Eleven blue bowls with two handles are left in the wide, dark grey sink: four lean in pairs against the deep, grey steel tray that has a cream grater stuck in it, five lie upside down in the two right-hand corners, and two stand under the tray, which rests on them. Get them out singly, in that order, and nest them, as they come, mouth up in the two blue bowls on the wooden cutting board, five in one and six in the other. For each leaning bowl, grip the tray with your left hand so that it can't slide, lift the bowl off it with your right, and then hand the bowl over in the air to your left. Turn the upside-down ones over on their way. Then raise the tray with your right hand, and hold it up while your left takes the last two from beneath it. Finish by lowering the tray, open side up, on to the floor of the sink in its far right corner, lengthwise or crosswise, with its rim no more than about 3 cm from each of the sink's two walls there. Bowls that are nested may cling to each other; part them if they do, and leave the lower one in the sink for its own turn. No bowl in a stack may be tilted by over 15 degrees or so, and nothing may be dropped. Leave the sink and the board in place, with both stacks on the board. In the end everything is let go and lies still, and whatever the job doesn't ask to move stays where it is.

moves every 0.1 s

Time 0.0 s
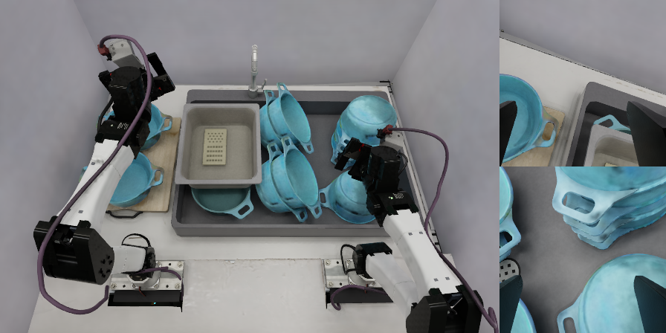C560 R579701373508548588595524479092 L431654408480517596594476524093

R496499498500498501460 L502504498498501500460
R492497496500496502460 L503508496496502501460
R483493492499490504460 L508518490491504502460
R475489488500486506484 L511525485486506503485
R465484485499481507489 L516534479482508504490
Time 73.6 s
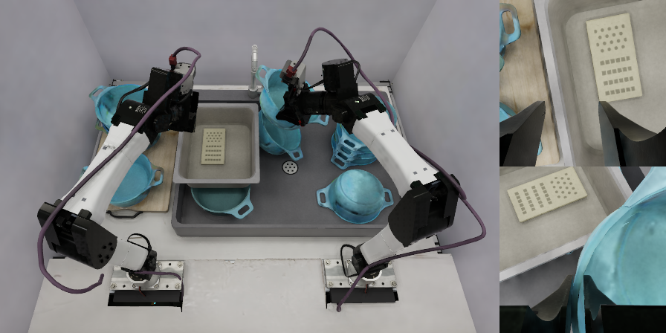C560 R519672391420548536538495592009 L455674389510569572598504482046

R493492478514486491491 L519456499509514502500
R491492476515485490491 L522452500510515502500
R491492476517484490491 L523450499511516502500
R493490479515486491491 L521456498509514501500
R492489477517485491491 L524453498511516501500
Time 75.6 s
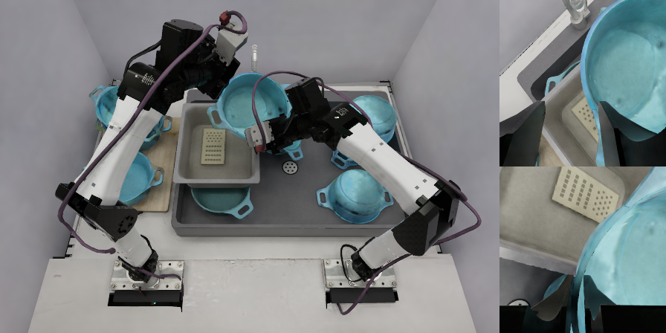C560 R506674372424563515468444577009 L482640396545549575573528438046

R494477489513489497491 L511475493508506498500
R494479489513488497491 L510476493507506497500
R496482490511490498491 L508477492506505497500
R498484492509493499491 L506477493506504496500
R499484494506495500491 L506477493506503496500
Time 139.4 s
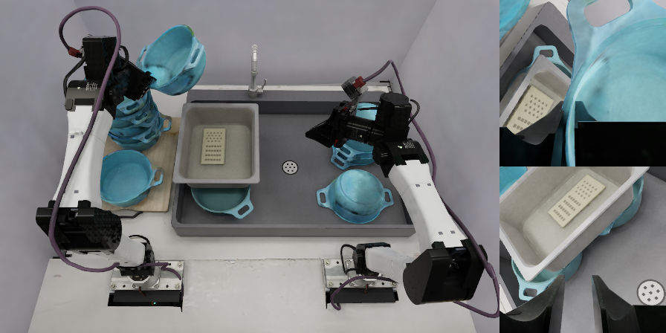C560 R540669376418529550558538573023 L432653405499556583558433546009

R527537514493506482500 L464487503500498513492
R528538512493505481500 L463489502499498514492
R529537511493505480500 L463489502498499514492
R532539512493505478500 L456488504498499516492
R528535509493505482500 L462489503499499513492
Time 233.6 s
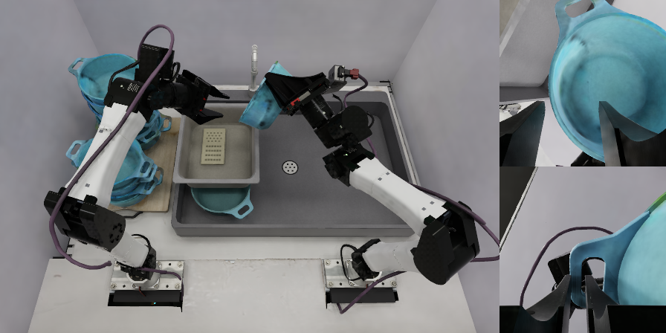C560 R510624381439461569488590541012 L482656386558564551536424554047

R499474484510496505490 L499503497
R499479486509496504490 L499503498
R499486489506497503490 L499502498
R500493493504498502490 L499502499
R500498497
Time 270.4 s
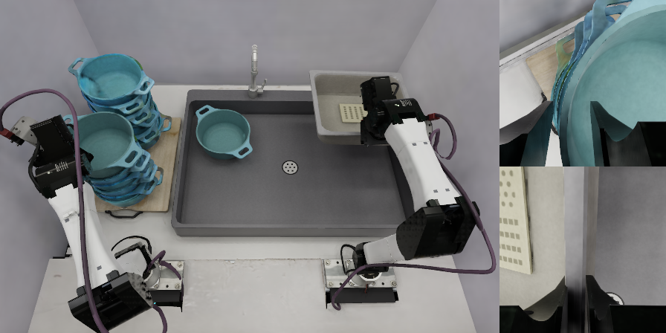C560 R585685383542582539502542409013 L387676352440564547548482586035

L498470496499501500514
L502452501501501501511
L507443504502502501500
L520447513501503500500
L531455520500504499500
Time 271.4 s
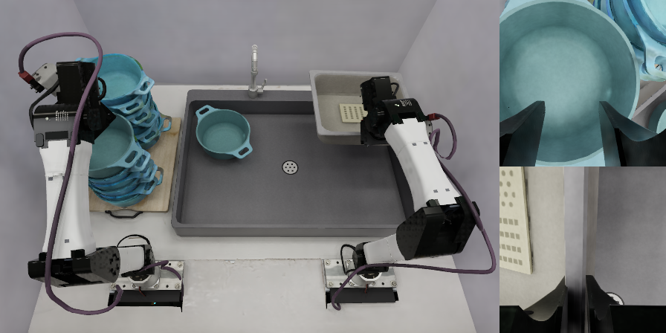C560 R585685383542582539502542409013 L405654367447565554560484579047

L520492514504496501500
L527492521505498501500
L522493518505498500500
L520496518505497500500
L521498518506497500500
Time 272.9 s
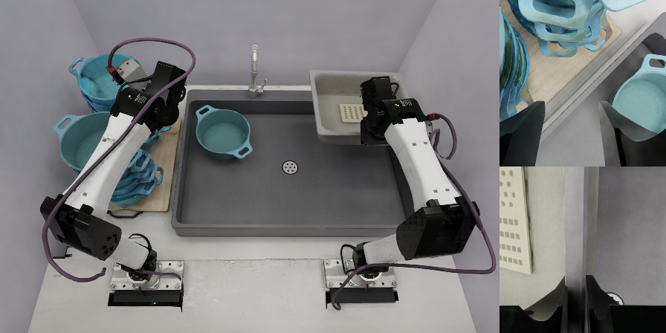C560 R585685383542582539502542409013 L435667386450561562568483571047

L519520521506499499500
L518521521507499499500
L521527522507499499500
L518521520506499500500
L518523520506499500500
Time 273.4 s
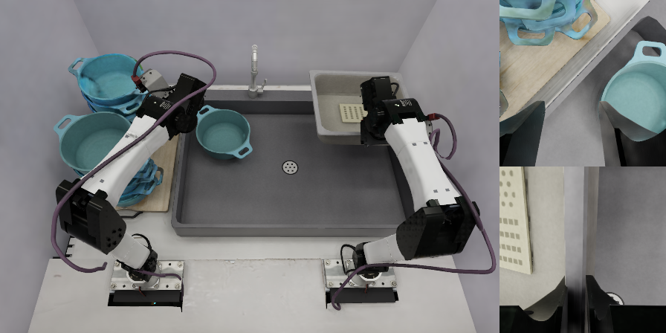C560 R585685383542582539502542409013 L444680391452560564571483568047

L517523520507499499500
L519529520507499499500
L515524517505499499500
L515525517505499499500
L514526517505499499500
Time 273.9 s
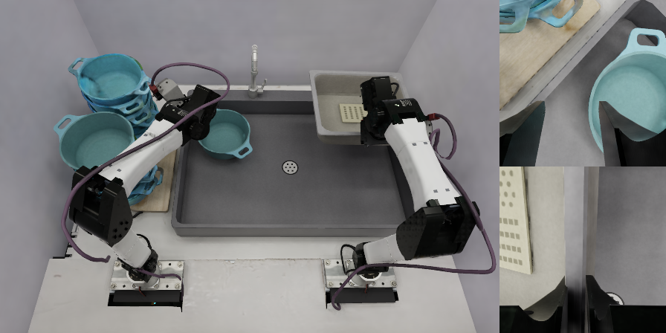C560 R585685383542582539502542409013 L450691395454559566573483567047

L515532517505499500500
L512526514504499500500
L511526514505499500500
L509521513505499499500
L508522513505499499500
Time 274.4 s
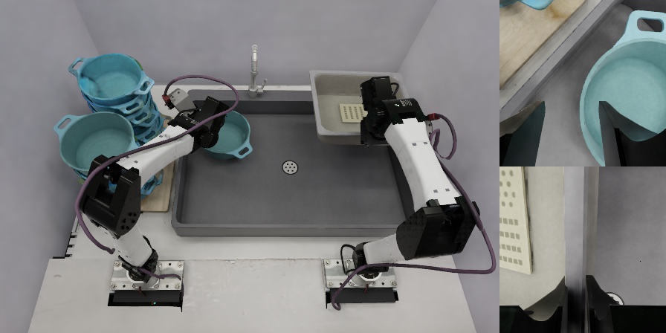C560 R585685383542582539502542409013 L455704399455559567574483565047

L508522512504499500500
L505514510504499500500
L504510509504499500500
L503507508504498500500
L502509507503498500500
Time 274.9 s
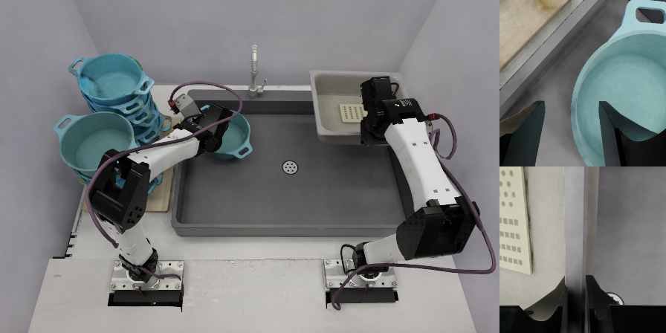C560 R585685383542582539502542409013 L457710400455558568575482564047

L501511505
L501510504
L501509505
L500505505503498501500
L499505504503498501500
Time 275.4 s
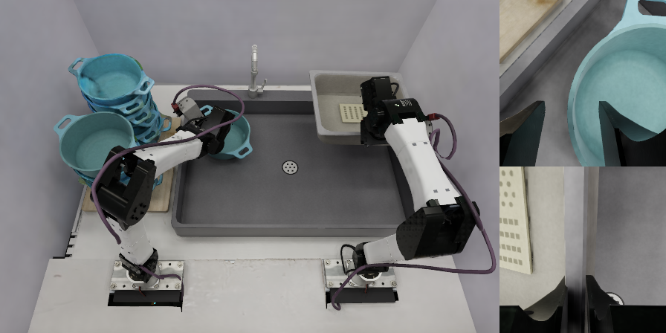C560 R585685383542582539502542409013 L458714401456558568575483564047

L499505503
L498503503
L499502504
L498501503
L498500503
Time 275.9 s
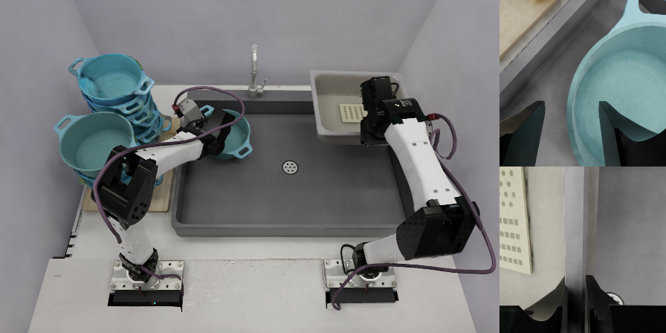C560 R585685383542582539502542409013 L458715401456558569575482564047

L498500503
L497500503
L498500502
L498500502
hold
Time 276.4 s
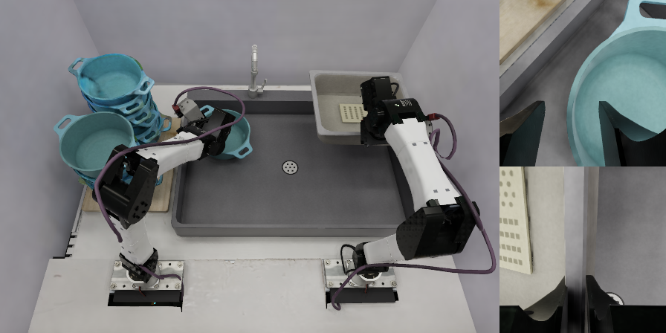C560 R585685383542582539502542409013 L458715402454556569575482564047

hold
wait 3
L500504500
L500507501
L500515503499501500500
L501522504
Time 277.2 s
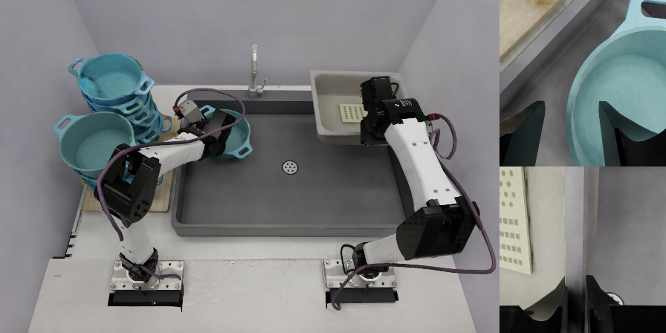C560 R585685383542582539502542409013 L458717402454556569574482565047

L501526506
L503527507
L502521508
L502515508
L501507507
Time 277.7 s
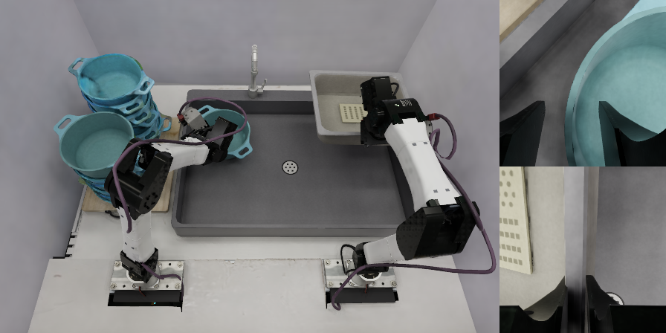C560 R585685383542582539502542409013 L459727404453556568574482565047

L500502505
L499500504
L498501502
L498501501
L497501501
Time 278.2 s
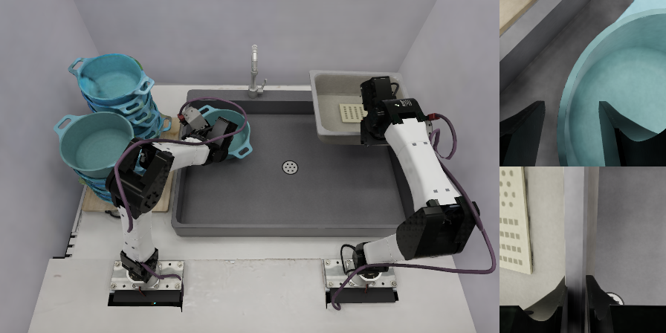C560 R585685383542582539502542409013 L459727405454555569574481564047

L497502500498501500460
L498501500498501500460
L500501500498501499464
L502501499498501499490
L502501499499501499491
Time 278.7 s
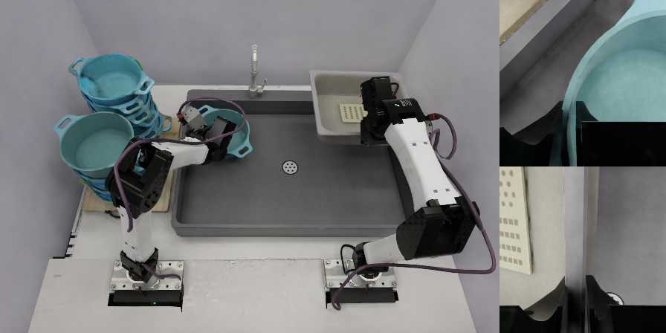C560 R585685383542582539502542409013 L458727405454555569574482564010

L502501499499501499491
L502501499
L501501499
L502501499
hold
L501499499
L501497499
L501488499
L501478499
L501460499
L501442498
L500423496503499499491
L500428501507498498491
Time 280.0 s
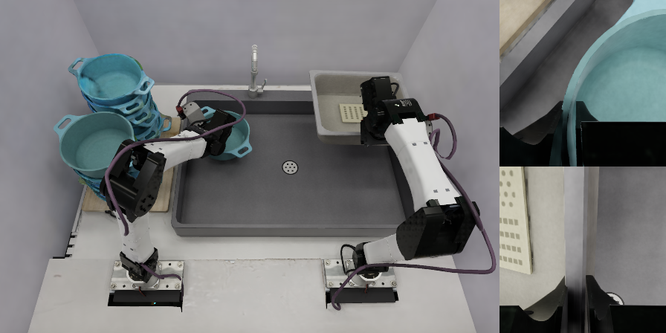C560 R585685383542582539502542409013 L458720402455562565576489563010

L499418500511497497491
L497416491513496497491
L495411482513495497491
L497424486514494497491
L494420482516493496491
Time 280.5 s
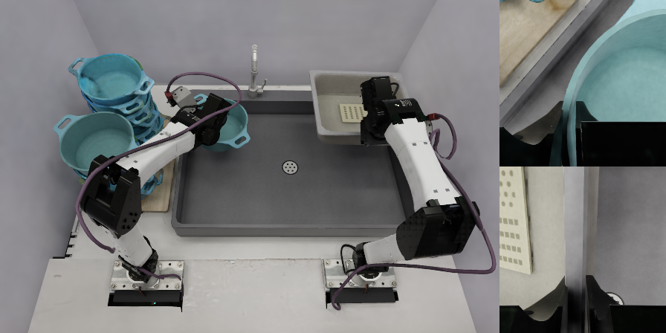C560 R585685383542582539502542409013 L456699396457561566576486563010

L490420478517492496491
L480415472517490497491
L482425480518491497491
L477419481520490497491
L471421480519489498491
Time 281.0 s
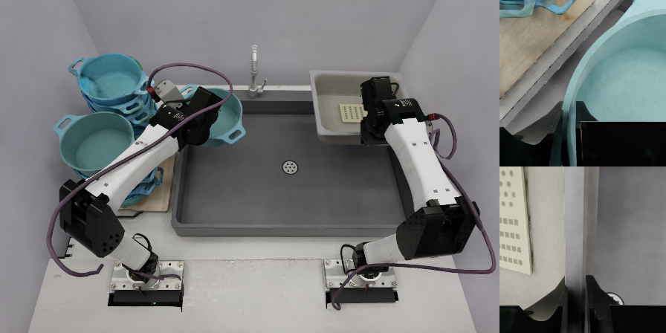C560 R585685383542582539502542409013 L452681387456559568573479565010

L465417477518488499491
L471429484518490499491
L464428482518489499491
L457430480517488500491
L446427478515486501491
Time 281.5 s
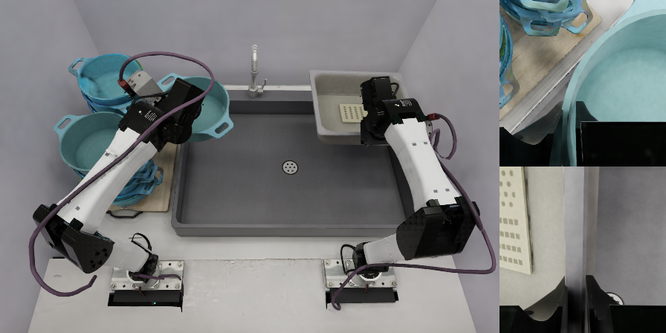C560 R585685383542582539502542409013 L443664379454556569570474567010

L454437484516487501491
L450437481515487502491
L452448481512489504491
L450450482510488504491
L450452481510489504491
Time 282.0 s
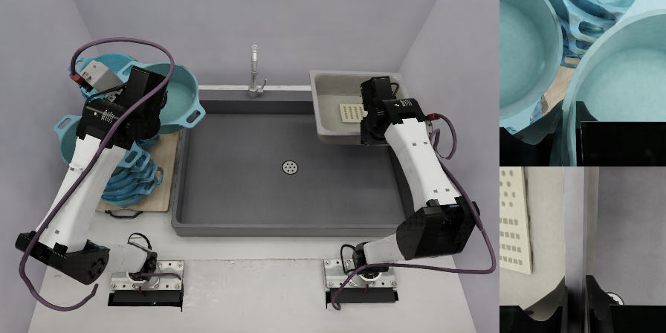C560 R585685383542582539502542409013 L427650372445552566562472574010

L464459485510492503491
L465464484509492502491
L464467484507492502491
L459468482506491501491
L456470479506490502491
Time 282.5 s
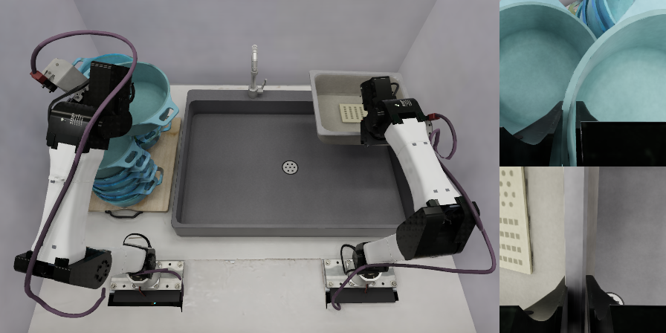C560 R585685383542582539502542409013 L412645365437552558554476581010

L457473477505490502491
L464476480505492502491
L465481480503491501491
L466485481502491501491
L472486485503493501491
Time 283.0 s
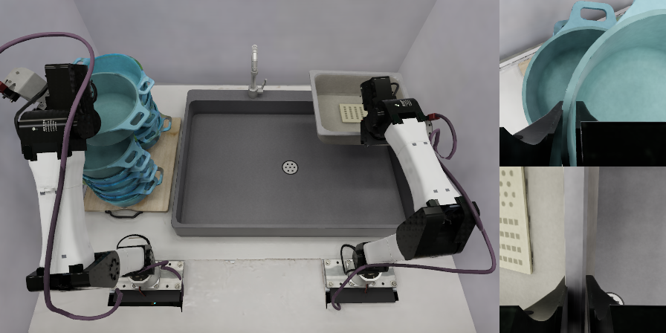C560 R585685383542582539502542409013 L399645357432557546544482588010

L477490487504494502491
L483492490505496502491
L484495492506495502491
L486493497506496503491
L489493502508497503491
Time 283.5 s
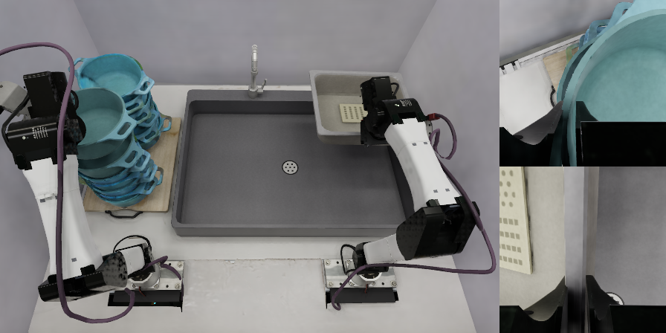C560 R585685383542582539502542409013 L392649349431562537538488592010

L491493506509498504491
L491493506510497504491
L490490507510497505491
L490487508511496505491
L491487509512497506491
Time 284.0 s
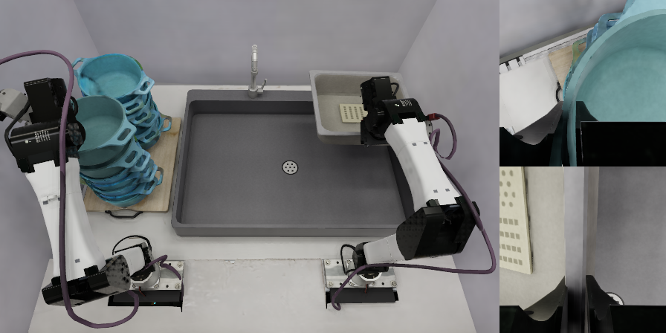C560 R585685383542582539502542409013 L391654348432564535538490592010

L492489510512497506491
L493488509512497506491
L492484510512497506491
L492480511512497506491
L492480511512497506491
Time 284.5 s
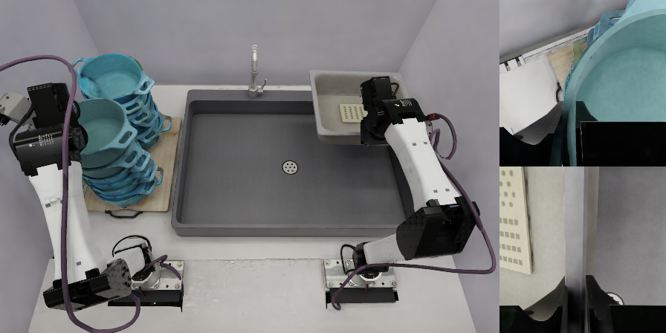C560 R585685383542582539502542409013 L391656348432564535538490592010

L492480510511497505491
L492480510511497505491
L493481508510497505491
L494483507509497505491
L494485504508497504491
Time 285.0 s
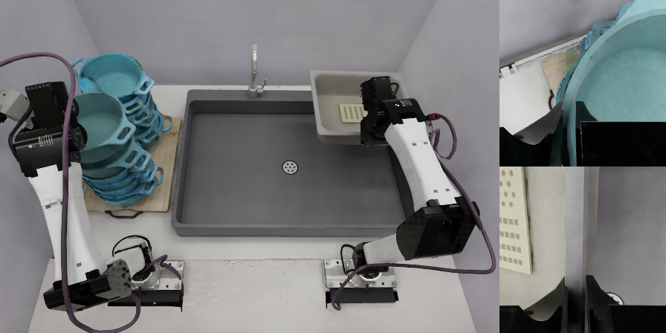C560 R585685383542582539502542409013 L390653350430560538537485592010

L496489503506498503491
L498493502503498502491
L499497501
hold
hold
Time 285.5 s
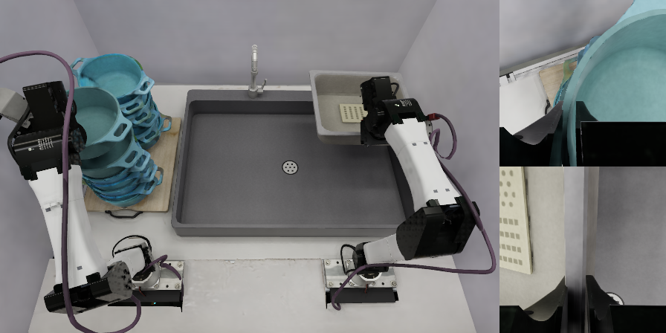C560 R585685383542582539502542409013 L389651350427556539536483592010

hold
hold
L501502501
L501503500
L501502499
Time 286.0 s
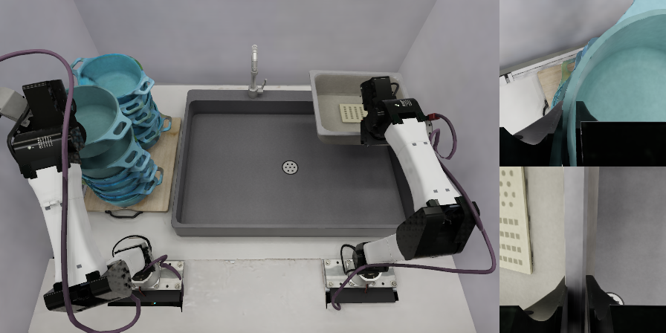C560 R585685383542582539502542409013 L388651350427556539535482592010

L502502499
L502502499
L501502499
L501501498
L501501498
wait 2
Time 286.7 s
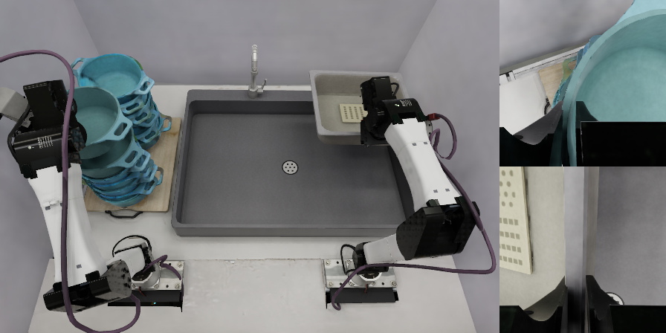C560 R585685383542582539502542409013 L389651350427557538535483592010

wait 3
L500503501
L500506501501500500491
L501514501502500501491
L501522502
L501527503
R500501500 L499526505502499502491
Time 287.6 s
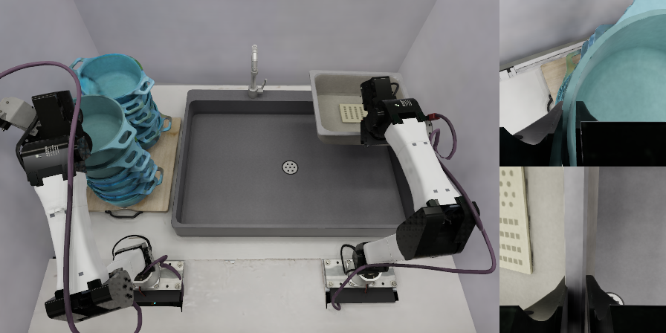C560 R585685383542582539502542409013 L390657348428558538536484592010

R501506501 L497520508503499502491
R502511502 L496517507504499502491
R504523504500500499490 L496513506503499502491
R505531506 L497513505
R506537509501500498490 L497511504
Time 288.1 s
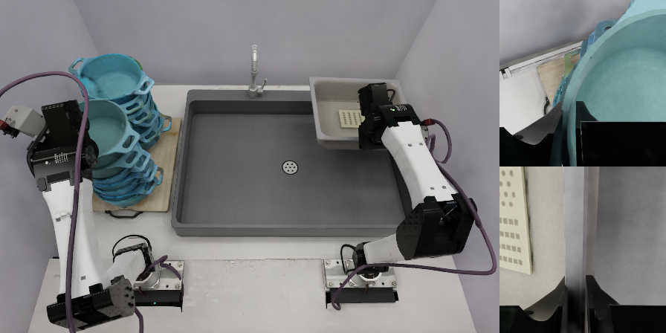C560 R586693383543583536502539408013 L390662349427556539536483592010

R506538511 L497510504
R505537513503499498490 L497508503
R504536514504499498490 L497507503
R503536513504499498490 L497506503
R502537512503500499490 L497506503
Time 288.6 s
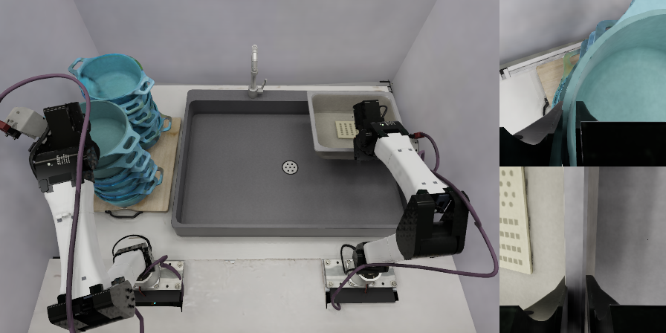C560 R587707383543582537503539408013 L390663350427556539536482592010

R502538511 L498505502
R502539509 L498505502
R502535508 L498504501500499501523
R502532508 L498502501500499501524
R502525509 L498501500500499501522
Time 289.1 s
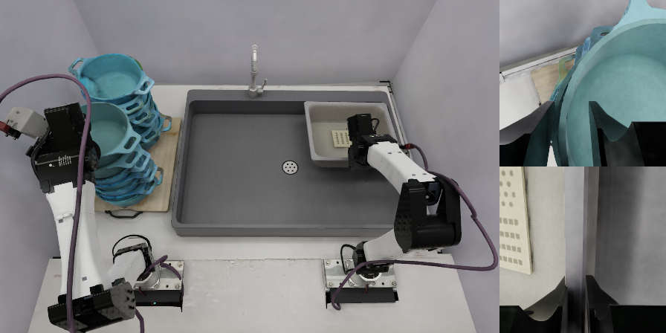C560 R587721384544582536503539408013 L389663351426553541535479591032

R502521509503500499490 L500506497
R502516507 L501506496495501499500
R502513505 L501503495495501498500
R502510504 L501489493496501498500
R502509503 L501478492496501498500
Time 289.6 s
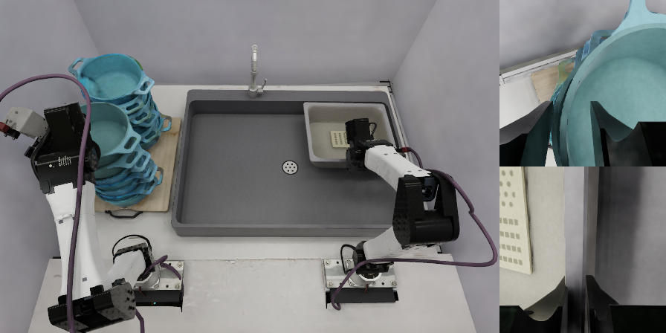C560 R587724385543581538502542409013 L389663351425552540535479591033

R502508502 L504464488499502498500
R502508500 L506458484501502498500
R502508500 L507471482
R502508499 L511478482501502497500
R502507499 L514485483501502496500
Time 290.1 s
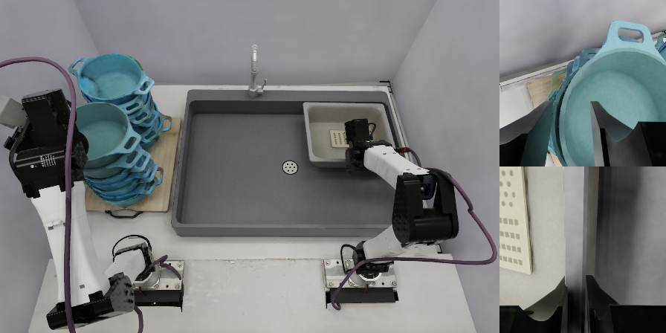C560 R587726386543581539503542409013 L389646348424548544535473590033

R502504499 L515490485502502496500
R502503498 L514489487503502497500
R501502498499500500525 L510495489501502498500
R500502498499500500525 L506499491
R500502497498500500523 L503500493
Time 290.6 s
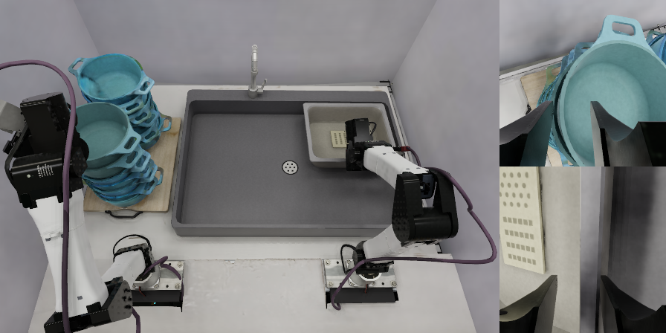C560 R588725389545579543502547412036 L392643346425547547535468588033

R499507488493499500500 L503500494
R499508487493499500500 L503500495
R499508487493499500500 L503500495
R499508487493499500500 L503500496
R499507488493499500500 L502500497
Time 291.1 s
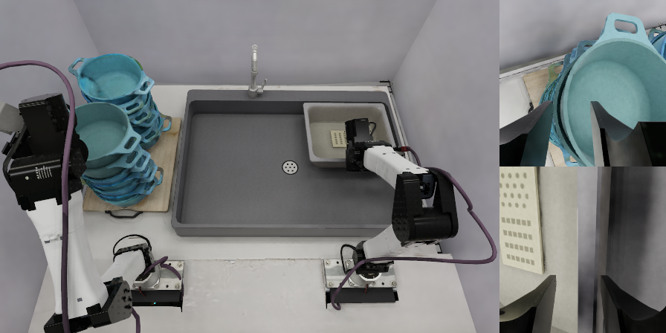C560 R588725388545579542502546411037 L393643344425547547535469588033

R499506490494499500500 L501501498
R498503492496499500500
R497500496
R493491495
R490483494
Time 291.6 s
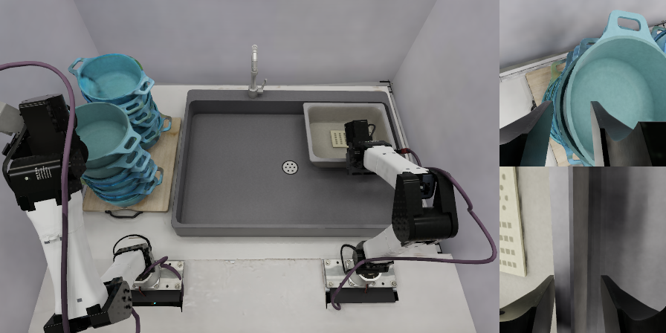C560 R588727385545581536502540408037 L393643344426548546535470588033

R486470489
R483458487503500501500
R487461487
R491462481 L501499502
R494468476 L501499502
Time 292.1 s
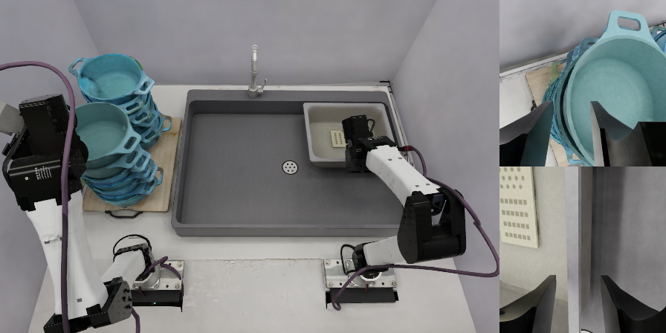C560 R583714380544581539502542409037 L393643344426548546535470588033

R494469475
R496473480
R498477483
R499482484
R499483486
